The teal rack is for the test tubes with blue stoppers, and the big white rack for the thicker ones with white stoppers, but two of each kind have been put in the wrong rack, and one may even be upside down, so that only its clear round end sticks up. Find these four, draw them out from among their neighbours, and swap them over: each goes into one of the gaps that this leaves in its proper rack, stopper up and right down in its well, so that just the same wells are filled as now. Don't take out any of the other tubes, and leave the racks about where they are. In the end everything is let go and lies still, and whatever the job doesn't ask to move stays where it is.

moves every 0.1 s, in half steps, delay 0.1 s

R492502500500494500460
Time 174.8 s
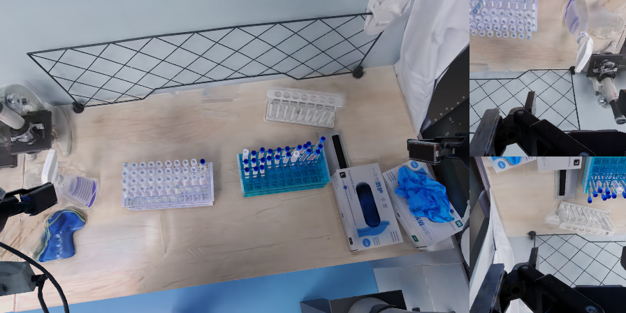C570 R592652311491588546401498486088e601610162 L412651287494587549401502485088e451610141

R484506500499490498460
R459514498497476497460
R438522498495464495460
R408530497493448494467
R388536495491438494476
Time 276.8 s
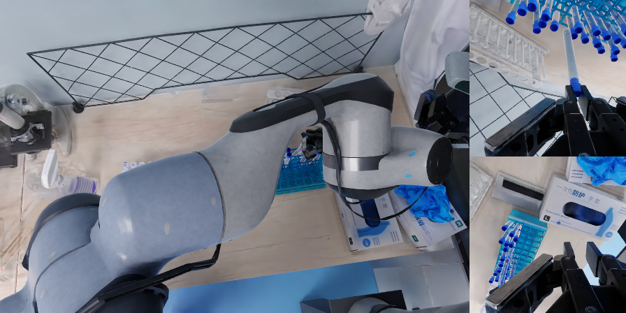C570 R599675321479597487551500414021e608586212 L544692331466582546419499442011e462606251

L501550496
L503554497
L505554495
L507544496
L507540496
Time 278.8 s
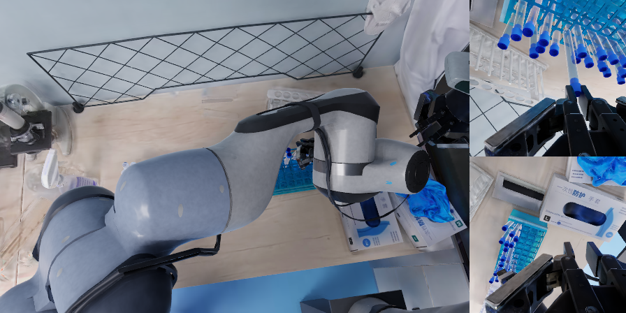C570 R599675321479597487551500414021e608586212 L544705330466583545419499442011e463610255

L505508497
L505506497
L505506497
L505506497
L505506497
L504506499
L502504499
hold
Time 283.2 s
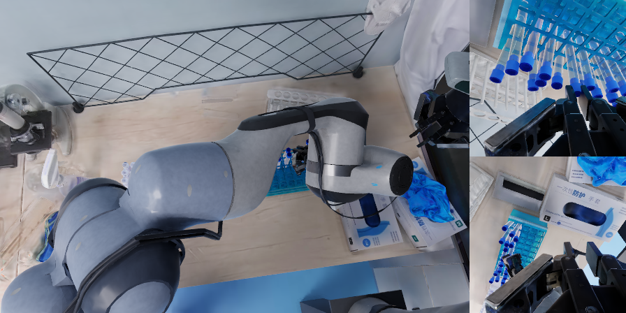C570 R599675321479597487551500414021e608586212 L544719331467584543419498441011e464616260

L500512500
L501508498
L502504499
hold
hold
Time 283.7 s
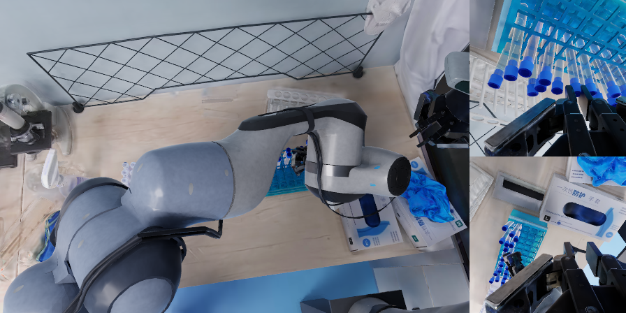C570 R599675321479597487551500414021e608586212 L544721331467584543419498441011e464617261

hold
hold
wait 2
L498494501
L496492501
L496490501
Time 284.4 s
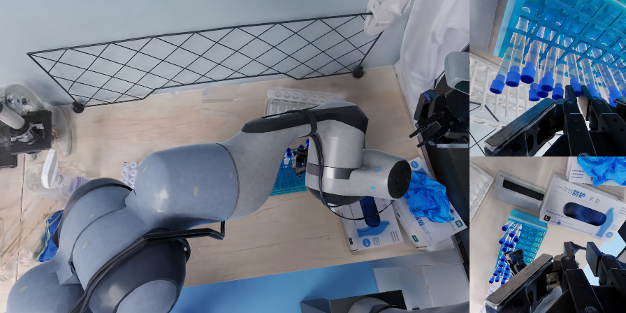C570 R599675321479597487551500414021e608586212 L544722331467583544419499441011e465617261

L496492501
L496494499
L497496497
L497498497
L497500497
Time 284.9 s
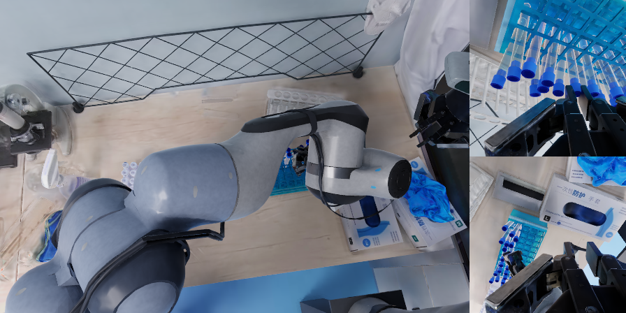C570 R599675321479597487551500414021e608586212 L544721331467583545419499441011e465616260

L497500497
L497500497
L497500497498500499514
L497500497498500499509
L497500497498500499509
L497500497
L497502495
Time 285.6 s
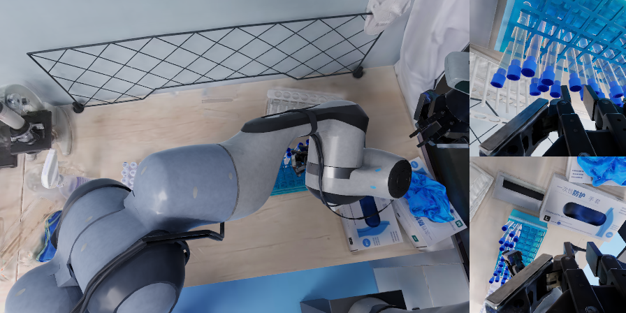C570 R599675321479597487551500414021e608586212 L544721331467583545419499441022e465616260

L497502495
L497502495
L497502497
L499502498
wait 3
L499496498
L499490498
L499480496
L499472496
L498454493
L496438493
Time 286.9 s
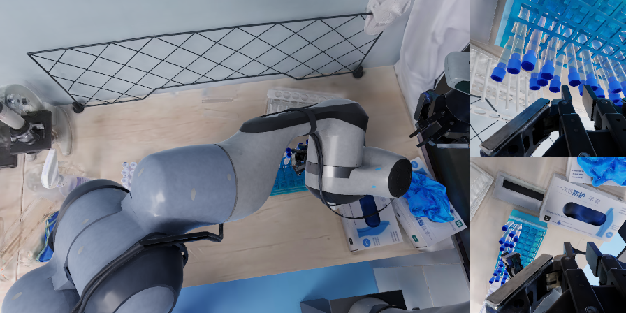C570 R599675321479597487551500414021e608586212 L544718331467583545420500440020e464615259

L475418485
L454404480
L416408466
L385418458495502503500
L365434448495504503500e435388363
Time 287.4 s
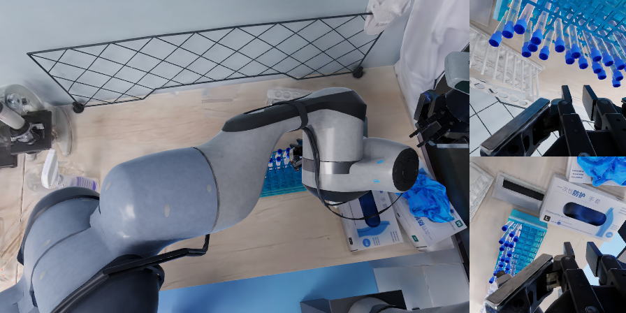C570 R599675321479597487551500414021e608586212 L539704329468584544420501440020e459606252

L353444447e452388328
L345446445499504504500
L345440445
L345436445505502505500
L344432449508502508500
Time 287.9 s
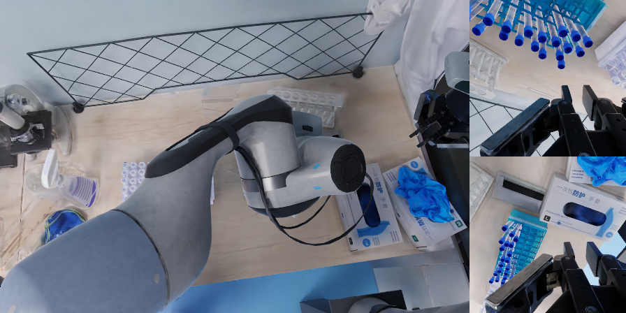C570 R599675321479597487551500414021e608586212 L515697320473589537420500440020e451589225

L345426451512504509500
L354422449513504507500
L365426446507506504500
L374434442504506501500
L381444442501508498500
